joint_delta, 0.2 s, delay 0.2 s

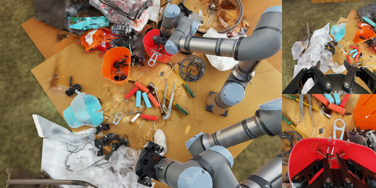R joints -104 -101 -113 -55 99 -106, 477 -433 122, 7 14 -99, 100 2 7, 30. L joints -45 -53 -111 -85 70 43, 375 270 434, 49 0 -87, -4 -100 -2, 88. Camera 380 249 1213, 10 -29 -95, -95 -32 0

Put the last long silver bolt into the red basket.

R499569611320501500557 L500500500500500500501
